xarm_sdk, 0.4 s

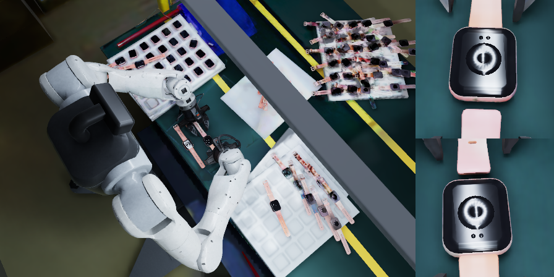R 308 -66 12, 3 56 -83, 100 -5 0, 39. L 305 37 12, 1 -56 -83, -100 -2 0, 39. Camera 90 -350 1278, 16 26 -95, 83 -56 -1
right.set_servo_cartesian([307.6, -65.7, 11.8, 179.7, -34.3, 87.1])
right.set_gripper_position(412)
left.set_servo_cartesian([305.3, 36.6, 11.9, -180.0, -34.0, -88.7])
left.set_gripper_position(415)

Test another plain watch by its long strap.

right.set_servo_cartesian([306.0, -64.9, 11.1, 179.7, -34.3, 87.2])
right.set_gripper_position(0)
left.set_servo_cartesian([305.7, 35.1, 11.2, -179.8, -34.1, -88.4])
left.set_gripper_position(0)
